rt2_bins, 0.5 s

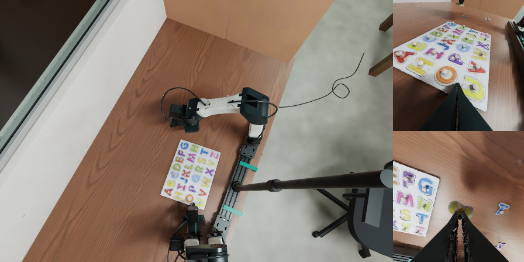R 322 -179 84, 12 1 -99, 45 -89 4, 8. L 155 165 19, 34 -81 -47, -88 -45 14, 0. Camera 166 119 1115, 11 -27 -96, -92 -39 0

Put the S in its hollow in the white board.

0 103 160 126 139 133 55 255 128 128 128 127 128 128 255
